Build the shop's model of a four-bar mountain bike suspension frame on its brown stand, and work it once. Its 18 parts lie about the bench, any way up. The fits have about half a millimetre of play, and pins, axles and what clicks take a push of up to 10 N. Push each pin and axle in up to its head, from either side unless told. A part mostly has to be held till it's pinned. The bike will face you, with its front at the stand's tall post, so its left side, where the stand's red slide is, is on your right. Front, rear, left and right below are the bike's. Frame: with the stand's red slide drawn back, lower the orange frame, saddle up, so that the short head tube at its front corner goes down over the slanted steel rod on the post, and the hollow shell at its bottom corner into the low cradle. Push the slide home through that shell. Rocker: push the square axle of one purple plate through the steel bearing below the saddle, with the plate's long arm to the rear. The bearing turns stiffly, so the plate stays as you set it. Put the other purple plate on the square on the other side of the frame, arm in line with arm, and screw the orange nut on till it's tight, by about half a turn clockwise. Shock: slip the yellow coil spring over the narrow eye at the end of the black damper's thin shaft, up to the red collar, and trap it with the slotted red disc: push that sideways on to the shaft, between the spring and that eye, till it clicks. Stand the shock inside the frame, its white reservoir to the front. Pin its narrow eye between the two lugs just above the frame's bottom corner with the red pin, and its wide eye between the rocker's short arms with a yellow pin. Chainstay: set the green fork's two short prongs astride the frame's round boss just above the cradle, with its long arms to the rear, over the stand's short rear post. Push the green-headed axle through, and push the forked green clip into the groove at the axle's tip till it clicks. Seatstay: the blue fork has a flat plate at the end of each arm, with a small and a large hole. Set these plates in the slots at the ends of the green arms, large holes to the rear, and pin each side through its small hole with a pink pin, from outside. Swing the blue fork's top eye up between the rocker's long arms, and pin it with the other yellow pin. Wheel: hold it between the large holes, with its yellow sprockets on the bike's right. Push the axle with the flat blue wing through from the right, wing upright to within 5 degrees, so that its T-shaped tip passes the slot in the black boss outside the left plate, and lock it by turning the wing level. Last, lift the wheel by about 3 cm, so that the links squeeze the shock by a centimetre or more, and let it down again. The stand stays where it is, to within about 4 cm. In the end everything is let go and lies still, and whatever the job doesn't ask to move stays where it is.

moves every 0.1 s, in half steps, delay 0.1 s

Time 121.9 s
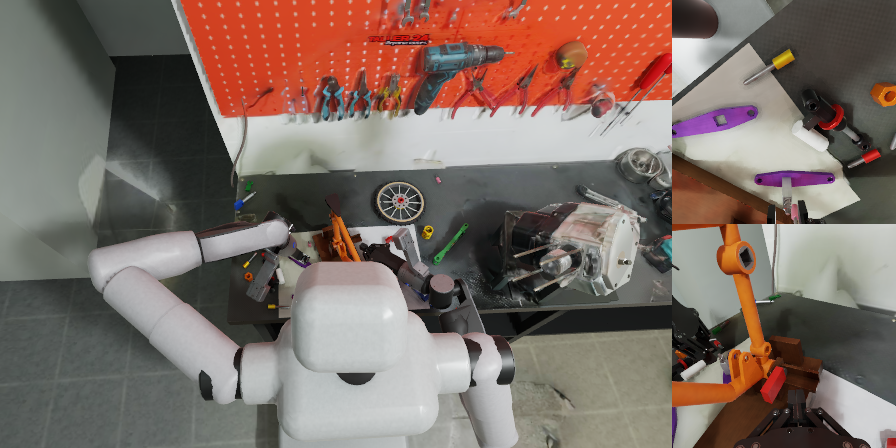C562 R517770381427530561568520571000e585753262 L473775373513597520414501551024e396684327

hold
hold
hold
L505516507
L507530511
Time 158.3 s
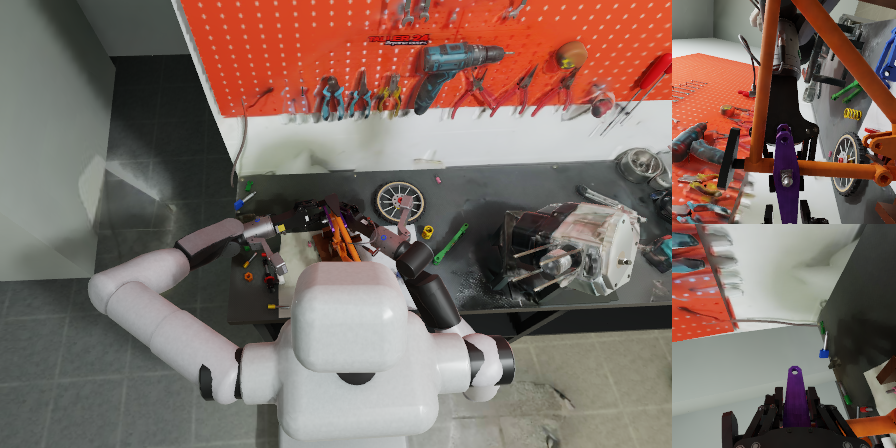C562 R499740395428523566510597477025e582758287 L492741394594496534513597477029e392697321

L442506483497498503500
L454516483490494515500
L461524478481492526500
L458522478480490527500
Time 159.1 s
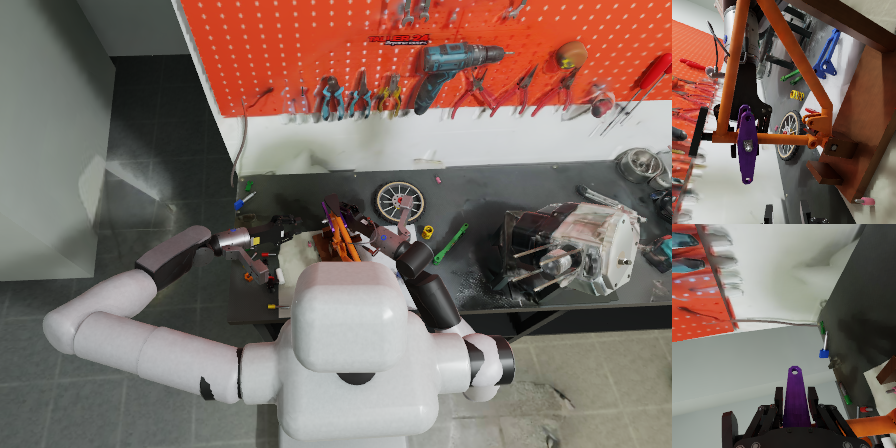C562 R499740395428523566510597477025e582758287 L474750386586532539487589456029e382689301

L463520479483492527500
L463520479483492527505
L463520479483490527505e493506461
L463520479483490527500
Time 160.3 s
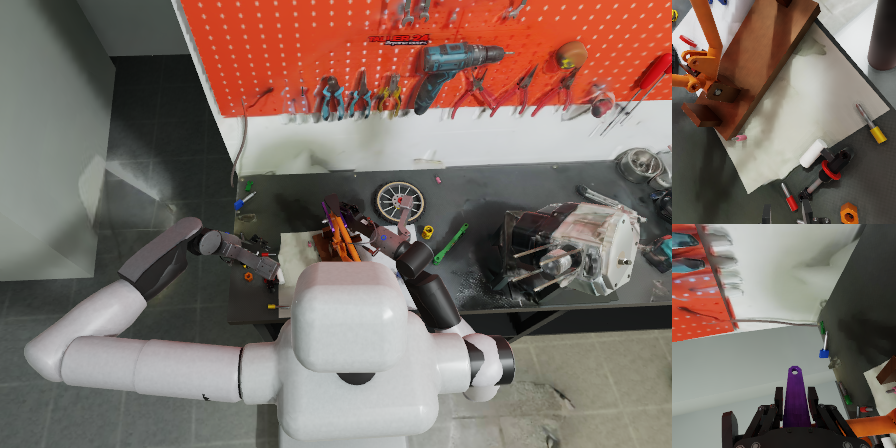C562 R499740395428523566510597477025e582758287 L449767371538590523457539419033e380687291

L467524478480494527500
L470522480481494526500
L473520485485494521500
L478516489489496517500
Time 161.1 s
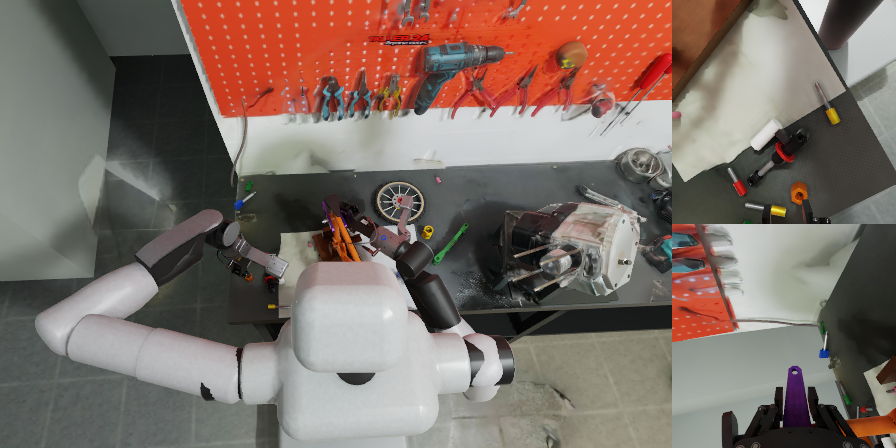C562 R499740395428523566510597477025e582758287 L439774365510599506457510410033e382684301

L487508494495498509500
L487508494494498508500
L485508496494498508500
L490508497496498507500
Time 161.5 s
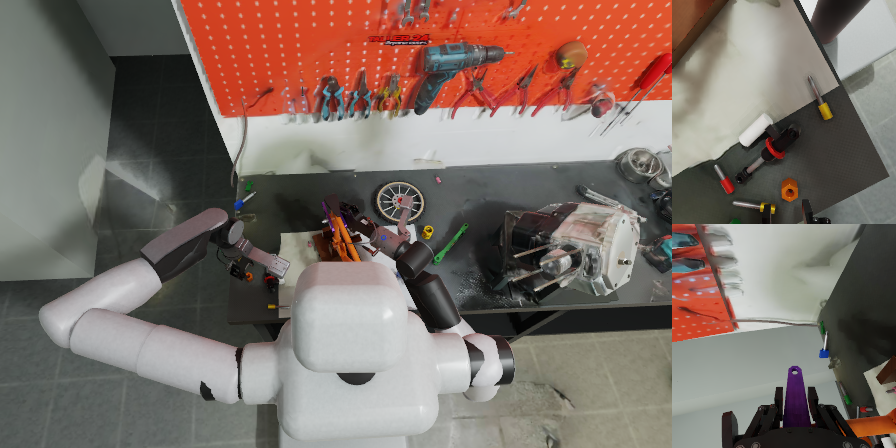C562 R499740395428523566510597477025e582758287 L437776363504600501459503409033e383684304

L494506498
hold
hold
hold
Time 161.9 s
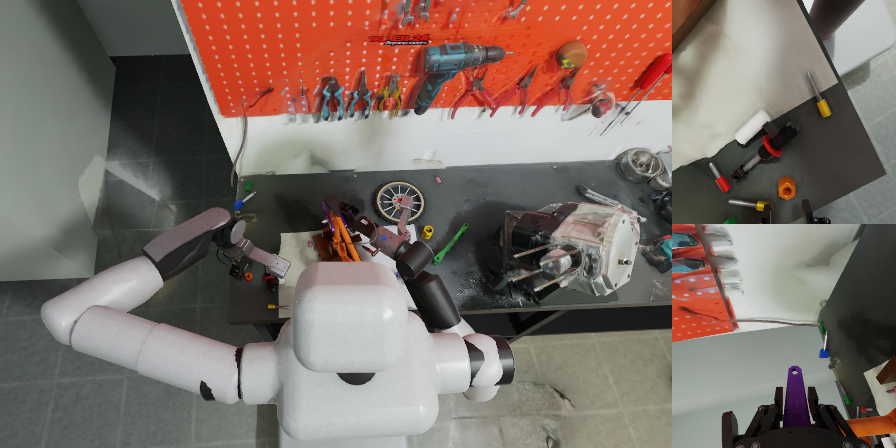C562 R499740395428523566510597477025e582758287 L436776363502600501459501409033e384684305

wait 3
L500516500
L500530500
L498534499
L498528499
L498520499
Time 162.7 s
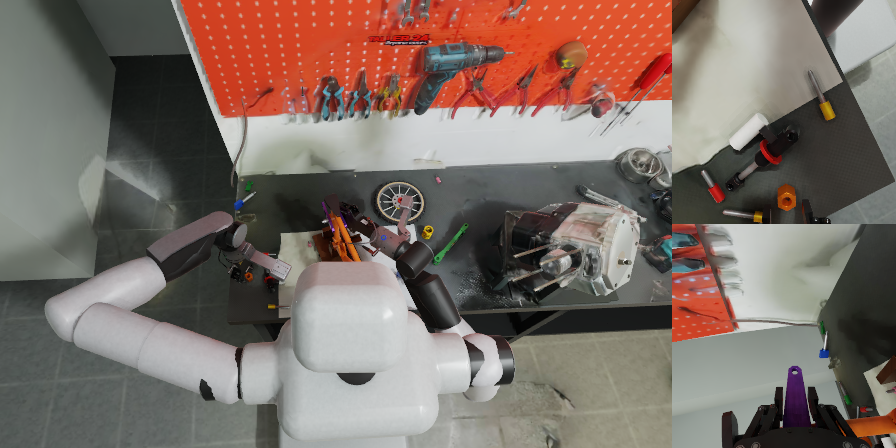C562 R499740395428523566510597477025e582758287 L436782363501600501459501409033e384685307

L499516502
L499514502e505490512
L499514502e505490512
L497512503
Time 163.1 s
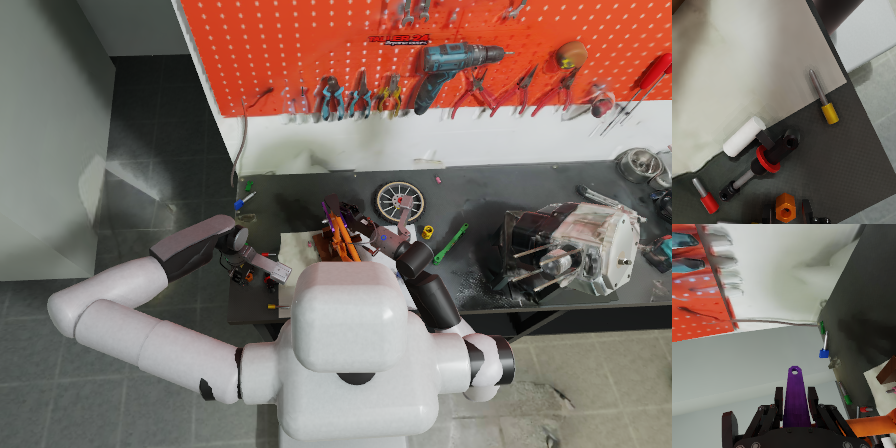C562 R499740395428523566510597477025e582758287 L436786363501600500459501409033e385684308

L500510503
L500508500498500499487
L500506500498500499487
L500502503500500500479
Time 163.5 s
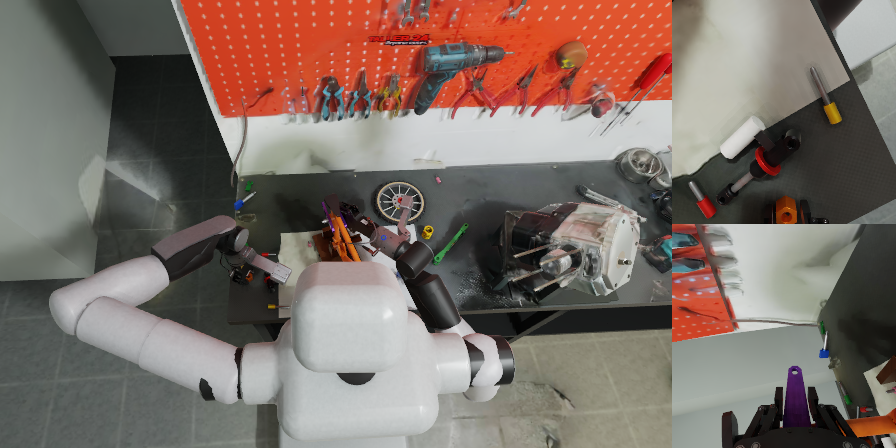C562 R499740395428523566510597477025e582758287 L435787363502600500459501409023e385684309

L502500501500500500485
L502500501500500500488
L500500503500500500488
L499500502500500500488
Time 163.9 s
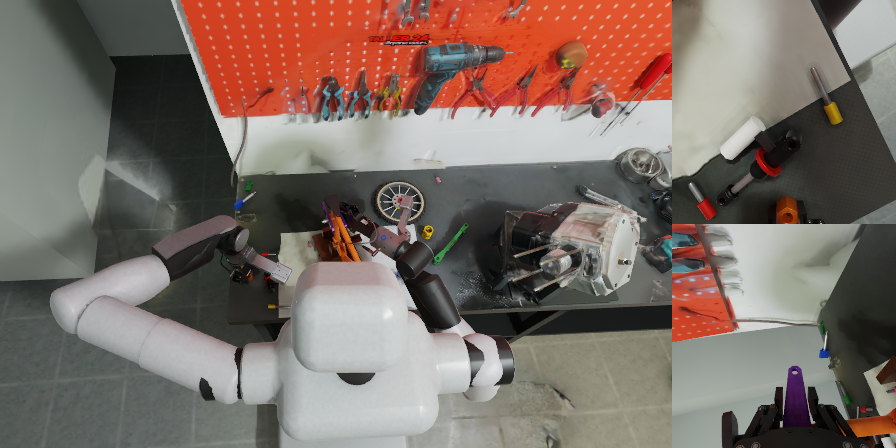C562 R499740395428523566510597477025e582758287 L436787363501600500459501409021e385684309

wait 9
L502470501500498497490
L504438501498496496490
L519440511493488486490
L530460517488480477490
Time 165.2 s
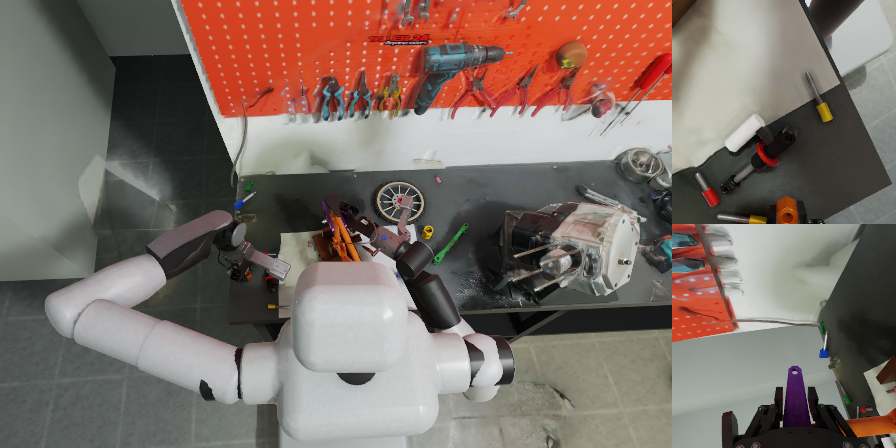C562 R499740395428523566510597477025e582758287 L437781362504600497461499408021e385683308

L527472520486476476490
L528476516485476477490
L530476514485476477490
L530476514484476476490
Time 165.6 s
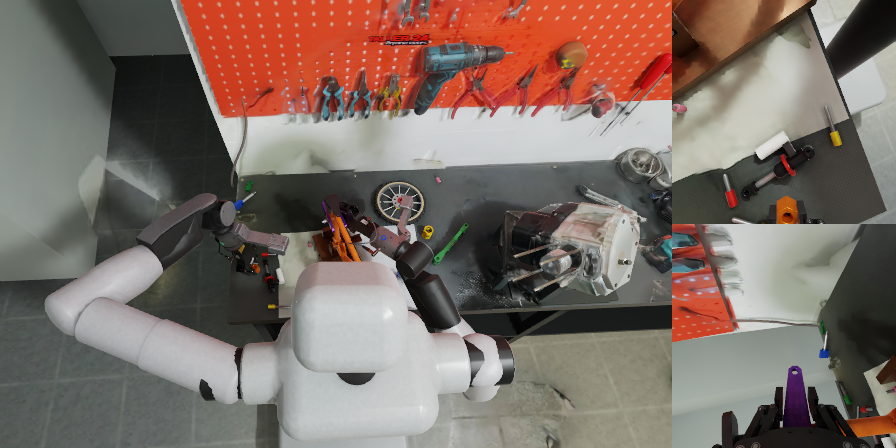C562 R499740395428523566510597477025e582758287 L443774365524596488477494403021e385683309

L527476515484476476490e505492512
L528476516484476476490e505492512
L526476516485476477490
L527476515485478477490
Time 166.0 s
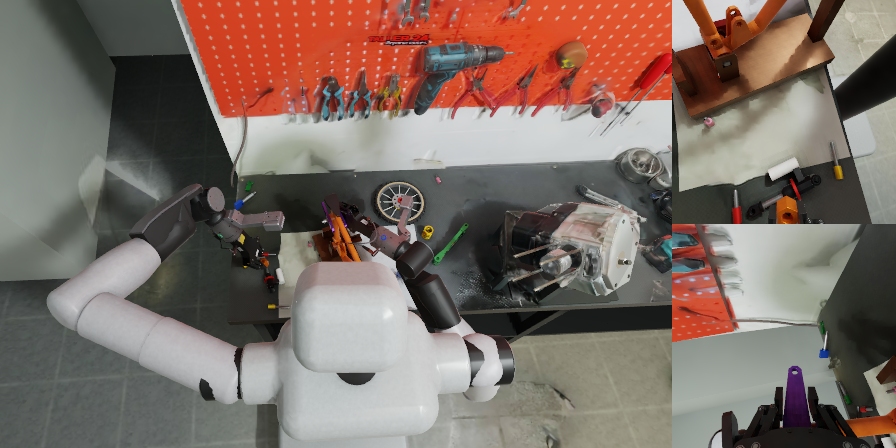C562 R499740395428523566510597477025e582758287 L451768368546587482495482402021e386683311

L529478511484478476490
L530478514484476476490
L528478513484476476490
L528476513484476476490
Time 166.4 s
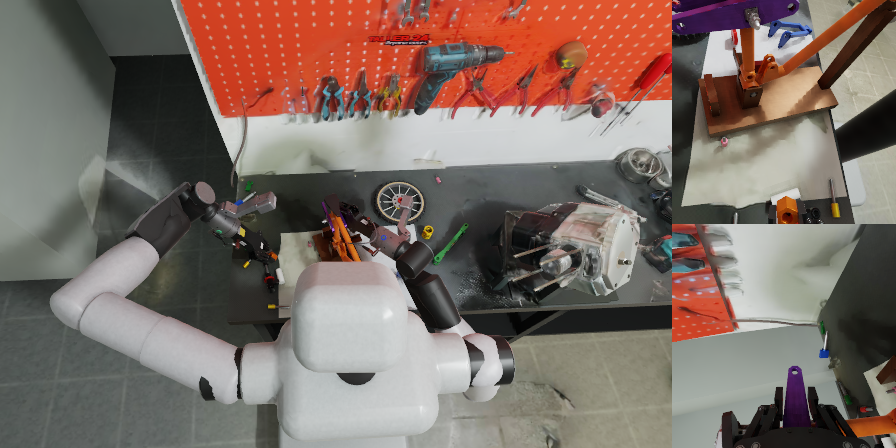C562 R499740395428523566510597477025e582758287 L457763370565574481507470405021e386685312

L528478513484476476490
L528478513484476476490
L527478512482476478490
L527478512482476478490
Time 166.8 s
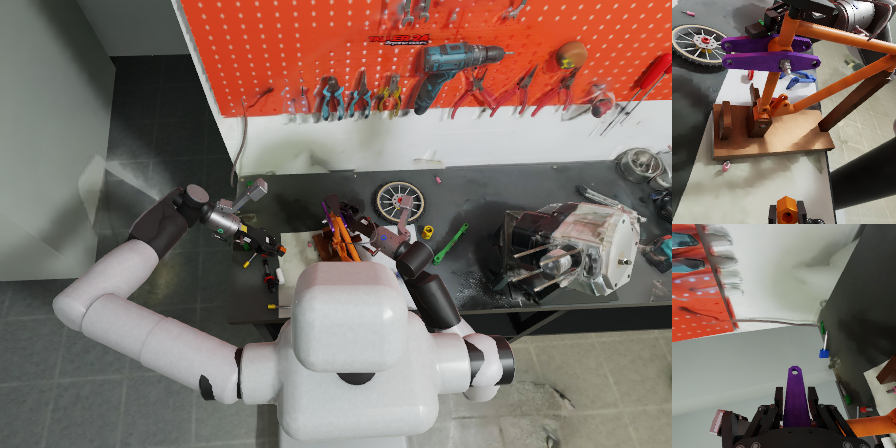C562 R499740395428523566510597477025e582758287 L463759372578561484515457411021e386687312

L528478513484476476490
L527478512484476476490
L528478510484476476490
L529476509484476476490
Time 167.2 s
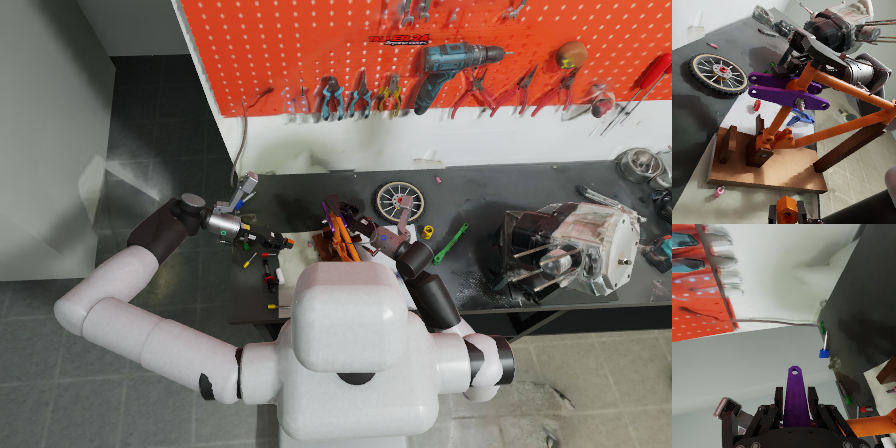C562 R499740395428523566510597477025e582758287 L469753375590544493521443420021e386689310

L529478509484476476490
L529478509484478476490
L530476507484478476490
L529476509484476476490
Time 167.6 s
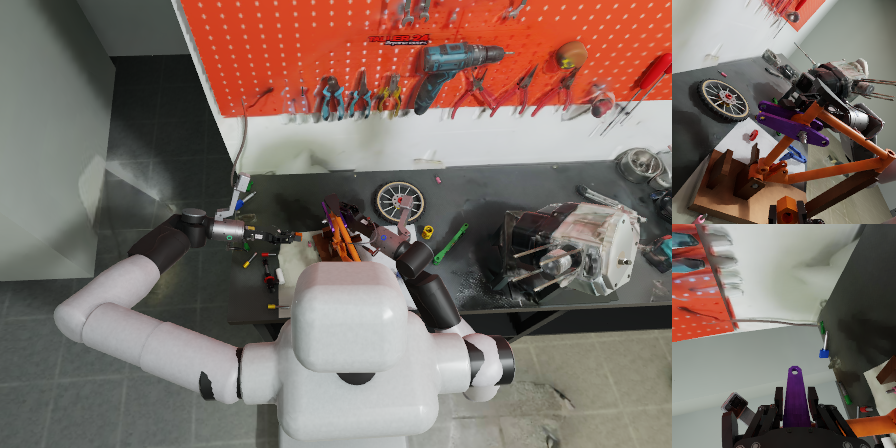C562 R499740395428523566510597477025e582758287 L476748378597524507523428434021e385692308

L529476509484478476490
L530476507482478475490
L530476507482478475490
L530478507484478476490
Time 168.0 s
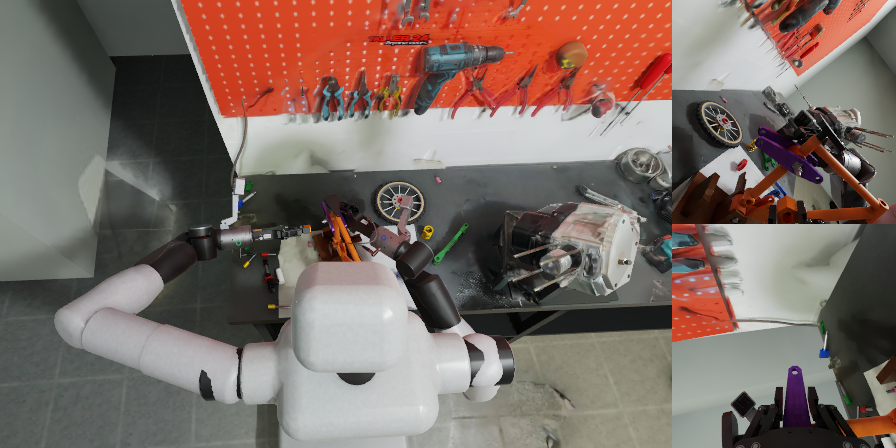C562 R499740395428523566510597477025e582758287 L482743380597510520520418446021e384694306

L530476507484478476490
L532476506482478475490
L520486501490488487490
L508498494
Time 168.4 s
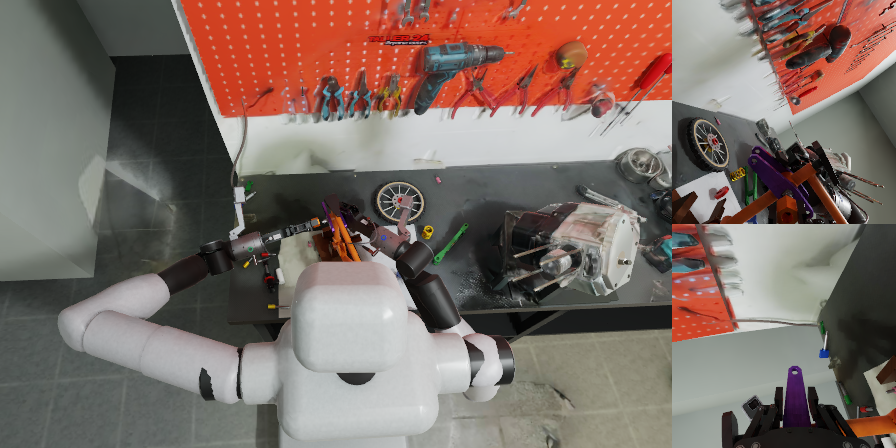C562 R499740395428523566510597477025e582758287 L488739382593497536513409460021e384696305

L500498500
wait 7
L500500500498502499490
L503500500497506500490
L506500502
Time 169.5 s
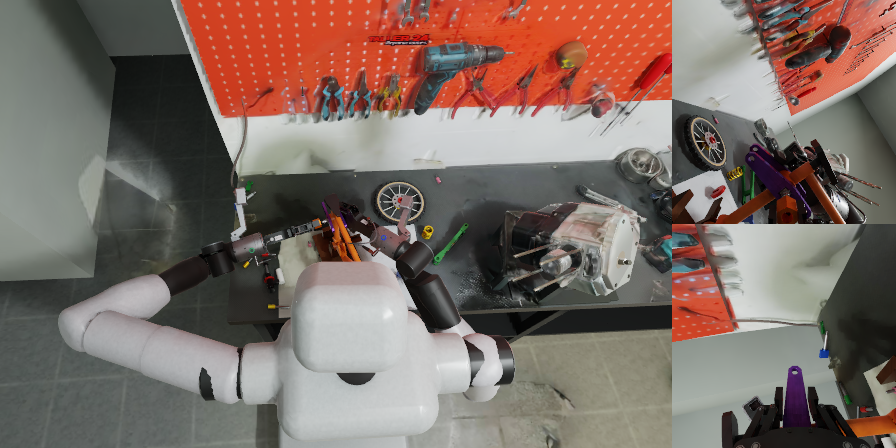C562 R499740395428523566510597477025e582758287 L488739382594498534512409460021e384696305

L511496506
L512498505
L512500505
L509500505
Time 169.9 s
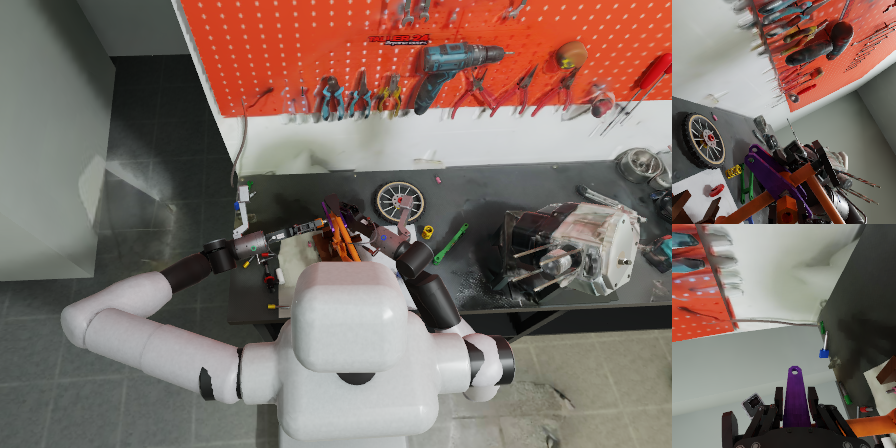C562 R499740395428523566510597477025e582758287 L490738382594497533512409460021e385696307

L507500504
L507500504
L507500504
L506498502
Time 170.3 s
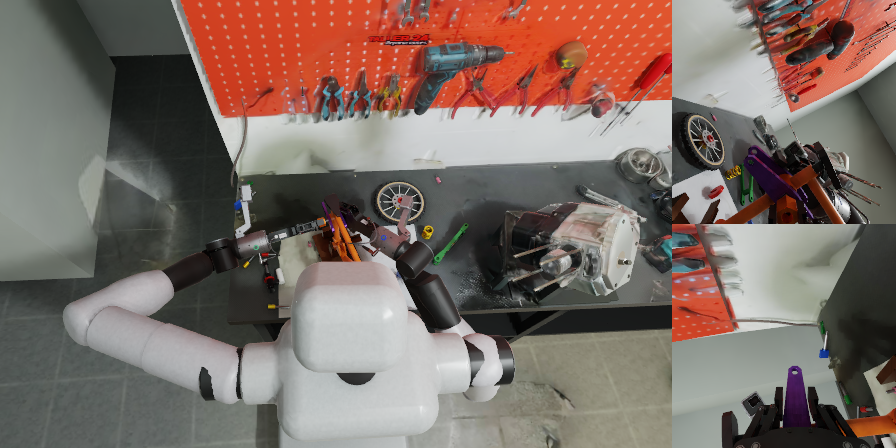C562 R499740395428523566510597477025e582758287 L491738383594498533512409460021e385697308

L506498502
L505500504
L503500503
hold
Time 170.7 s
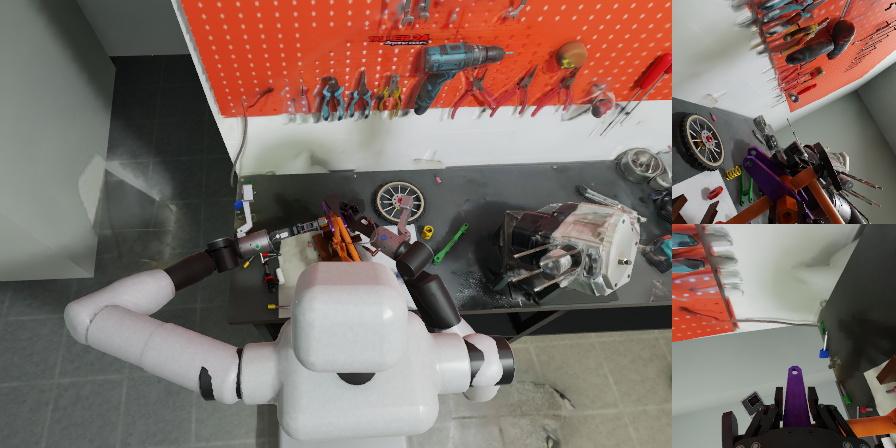C562 R499740395428523566510597477025e582758287 L492738383594498533512409460021e385697308

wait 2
L502500501535498511490
L502500501572498523490
L502498501579498527490
L502498501579498527490
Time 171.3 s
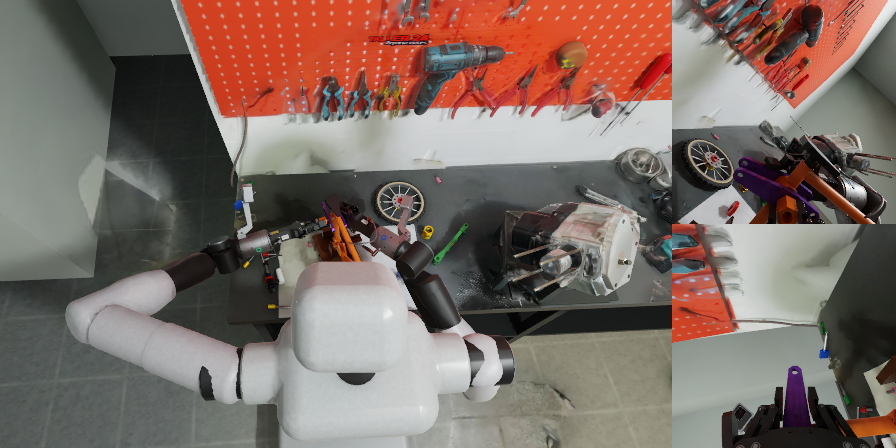C562 R499740396428523566510597477025e582758287 L492738383594497533524436427021e385698308

L502498501580498525490e503518497
L504500501580498525490e503520497
L503498503580496525490
L503498500579498527490
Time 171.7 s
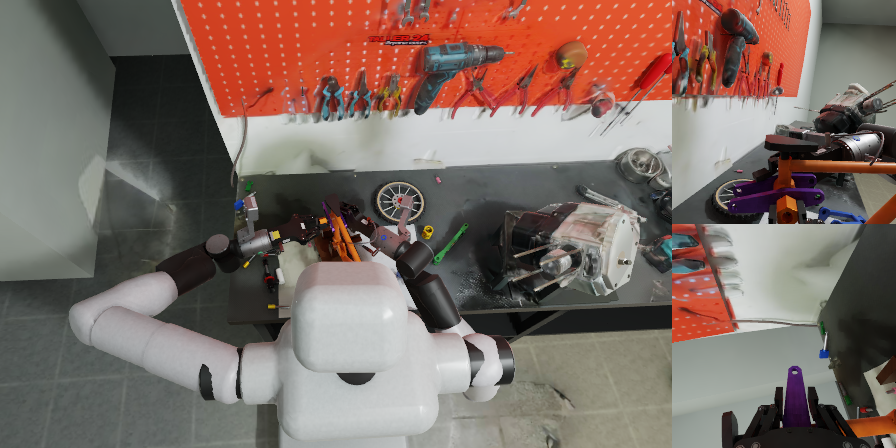C562 R499740396428523566510597477025e582758287 L492739383594497533532489406021e386700308

L503498500579498527490
L502498501580498525490
L502498501580498525490e502524494
L502498501578498525490e502528488
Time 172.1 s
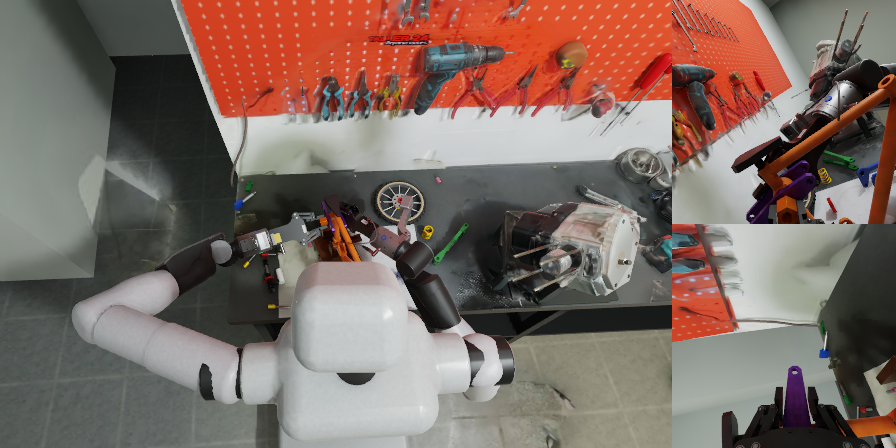C562 R499740395428523566510597477025e582758287 L492738383595496532529553420021e386701309

L502498501557498519490
L502498501538498511490
L502500501534498510490
L502500501534498510490
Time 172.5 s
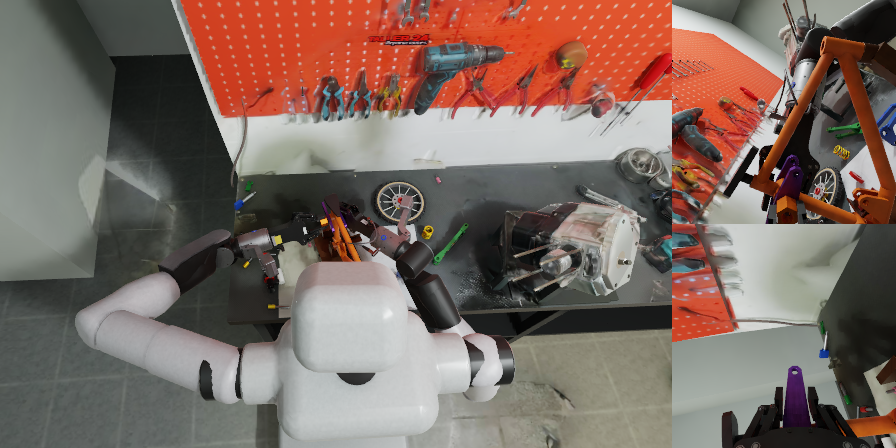C562 R499740395428523566510597477025e582758287 L492738383595496531519586452021e386705307

L503498500532498511490
L503500500532498511490
L502500501535500511490
L502500501532500511490
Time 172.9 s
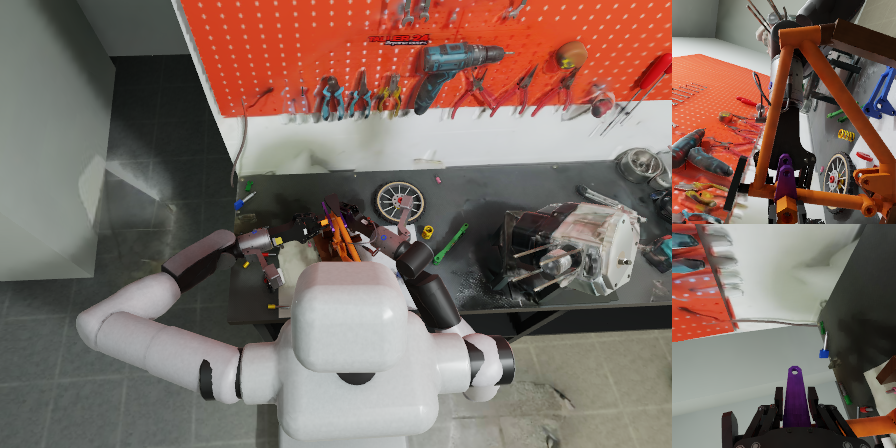C562 R499740395428523566510597477025e582758287 L492738384595496531511596476021e387706307

L503498500532498511490
L503500500535498511490
L502500501534498510490
L502500501532500511490e501512493
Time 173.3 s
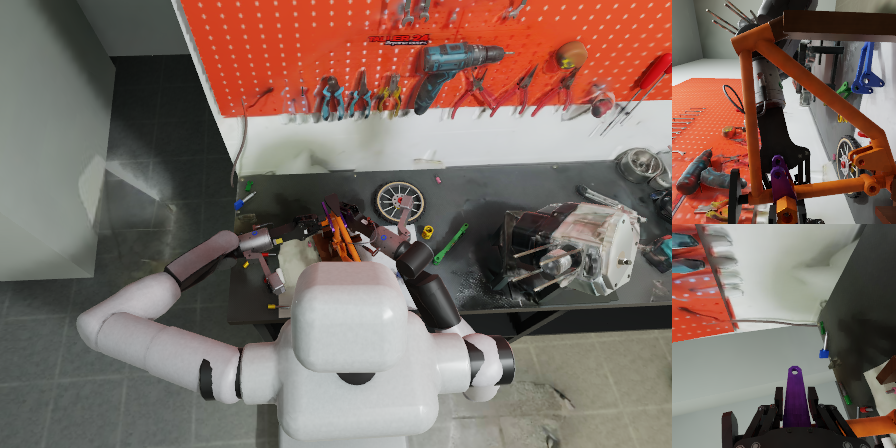C562 R499740395428523566510597477025e582758287 L492738384595497531503600501021e387706307

L503500500534500512490e501512493
L503498500534498510490
L502500501534498510490
L500500500532498511490
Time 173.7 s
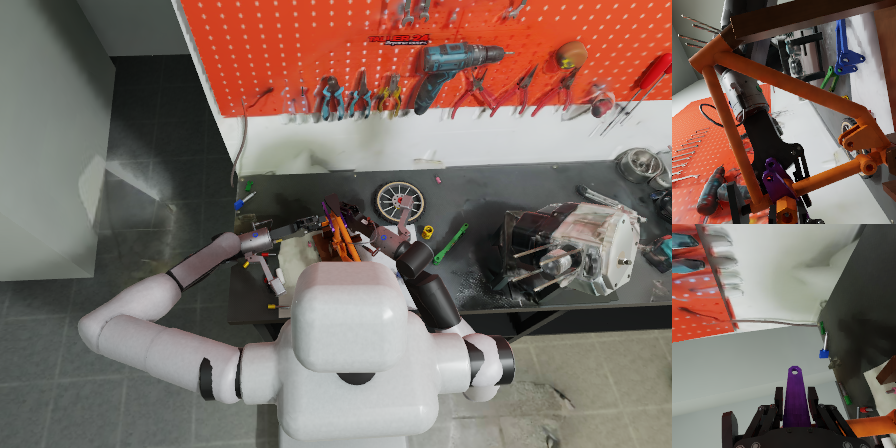C562 R499740396428523566510597477025e582758287 L492738384595497531495597524021e387708306

L501500498532498511490
L501500498534500512490
L501500498535500511490
L503500500535498511490
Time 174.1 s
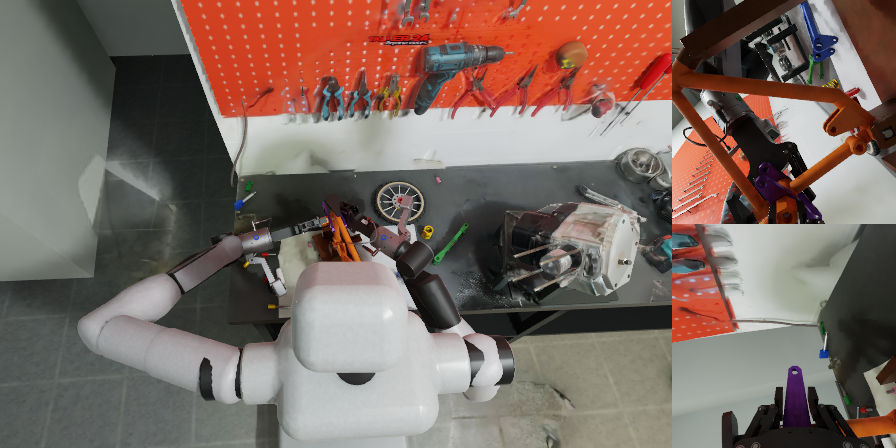C562 R499740395428523566510597477025e582758287 L492738384595497531486585550021e387708306

L502500501532498511490
L500500500532500511490
L500500500534500512490
L500500500535498511490
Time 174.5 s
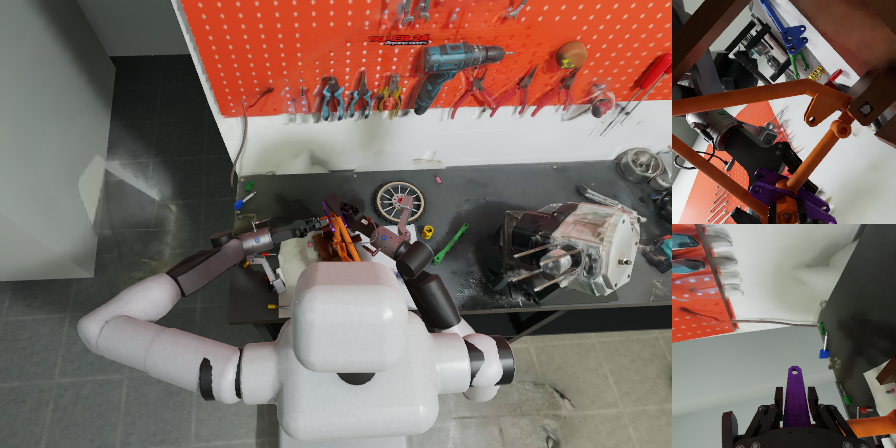C562 R499740396428523566510597477025e582758287 L492738384595498531480571568021e387708306

L500500500534498510490
L501500498532498511490
L501500498534498512490
L502500501532500511490
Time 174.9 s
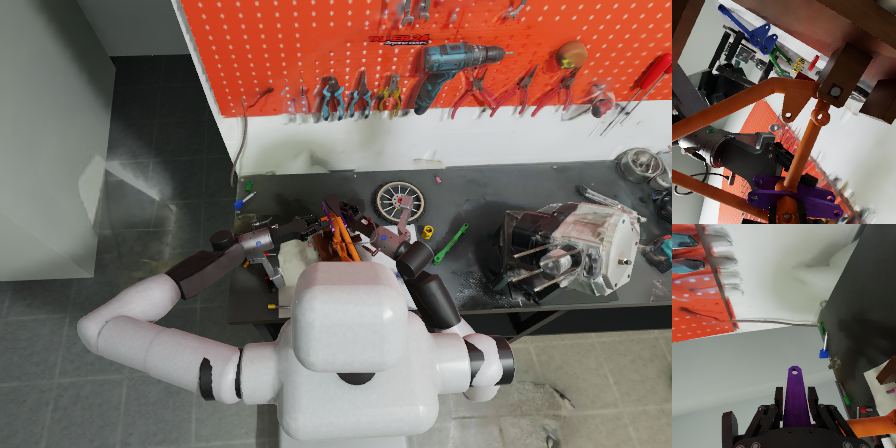C562 R499740395428523566510597477025e582758287 L493738384595498532473546585021e386708305

L502500501532500511490e501510496
L503500500534498512490e501510493
L502500501534498510490
L500500500534498510490
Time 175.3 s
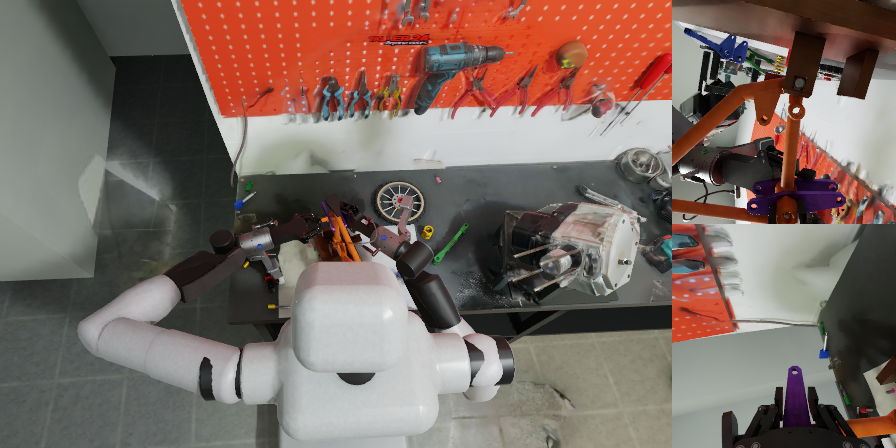C562 R499740395428523566510597477025e582758287 L493738384595498531470520593021e386708304

L500500500532498511490
L500500500532498511490
L500500500534500512490
L500500500534500512490
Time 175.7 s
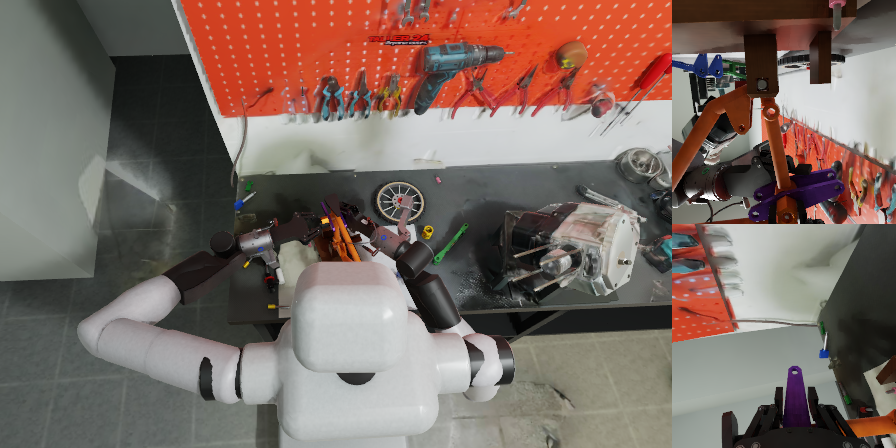C562 R499740395428523566510597477025e582758287 L493738384595498532468497595021e386708304

L500500500534498510490
L502500501534498510490
L502500501532498511490
L500500500532498511490
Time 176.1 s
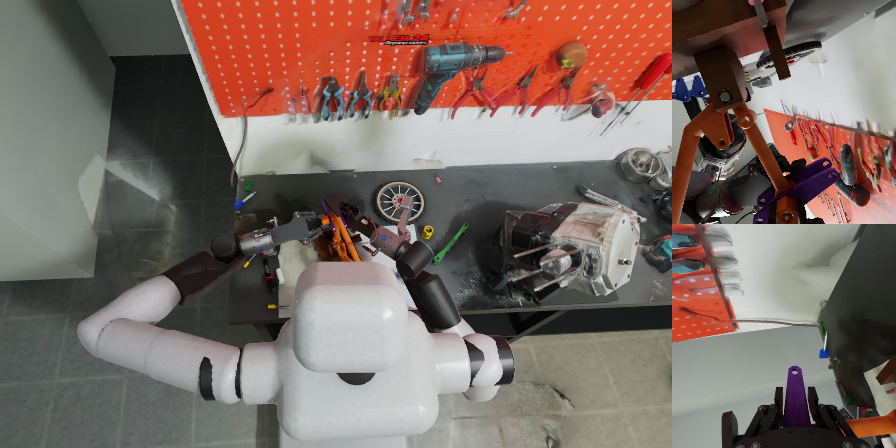C562 R499740396428523566510597477025e582758287 L493738384595498532469470590021e386708304

L500500500500500500490
L500500500500500500490
L500502500510500503490
hold
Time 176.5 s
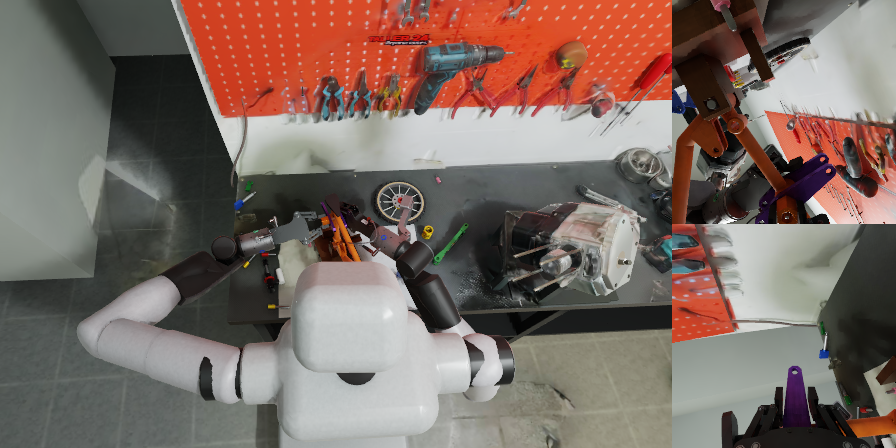C562 R499740396428523566510597477025e582758287 L493738384595498532470460587021e386708304

hold
hold
L500500500507500504490
L500500500516500506490
L500500500500500500490
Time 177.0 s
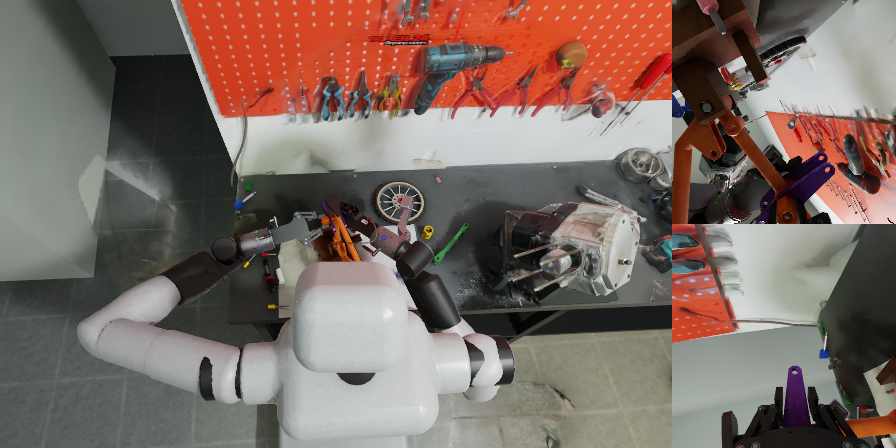C562 R499740396428523566510597477025e582758287 L493738384595498532471455584021e386708304

L500500500500500500490
L500500500506500502490
hold
hold
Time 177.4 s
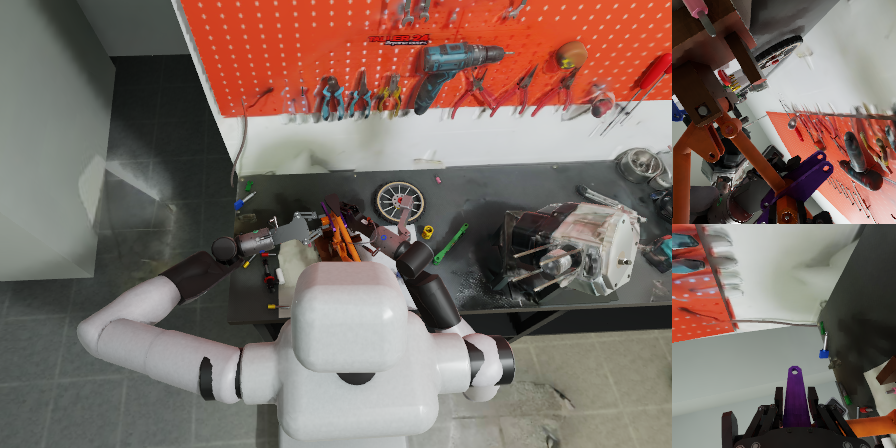C562 R499740396428523566510597477025e582758287 L493738384595498532471455584021e386708304

hold
L500500500504498501490
L500500500507496504490
L500500500512496505490
L500500500516498506490
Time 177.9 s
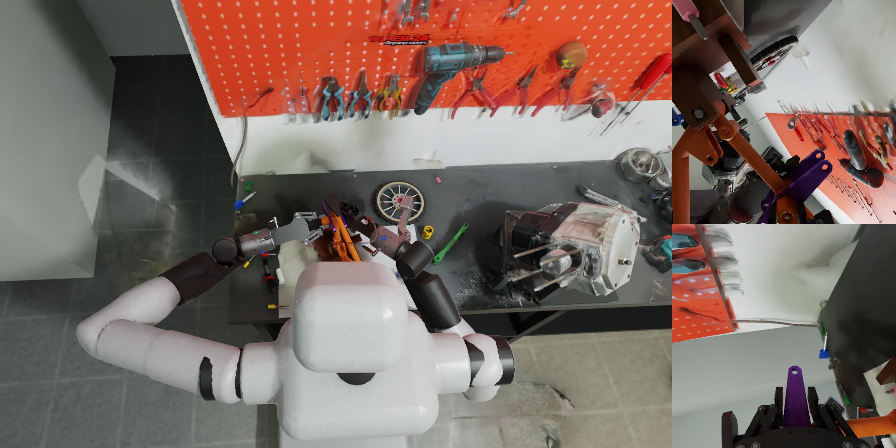C562 R499740396428523566510597477025e582758287 L493738384594498533470450581021e386708304

L500500500516500506490
L499498502511502506490
L500498500508502506490
Le511416553
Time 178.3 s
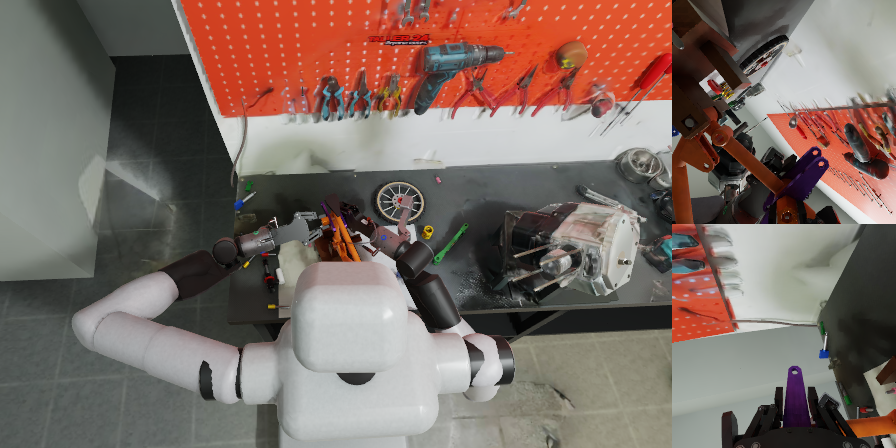C562 R499740396428523566510597477025e582758287 L493738384594499533473443577021e386701308

L500500500500500500490
L500500500500500500490
hold
hold
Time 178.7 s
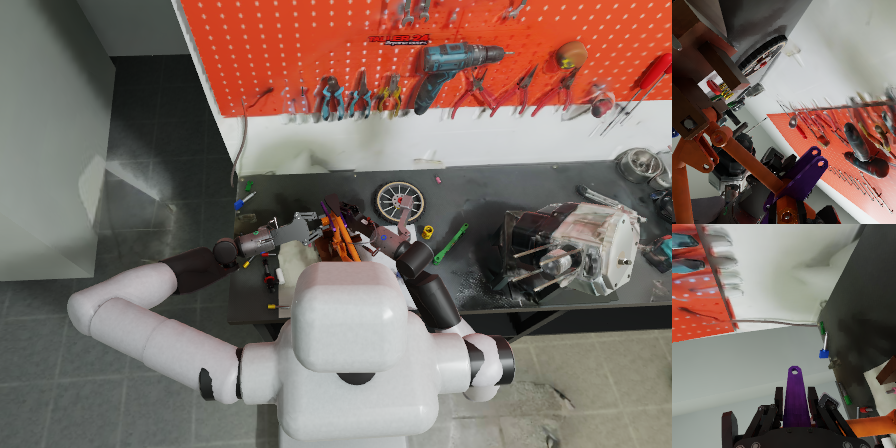C562 R499740396428523566510597477025e582758287 L493738384594498533472442577021e387695312

hold
Le496516489
R500500500500500500514 L500500500500500500514
R498500499500500500511 L500500500500500500511e502490507
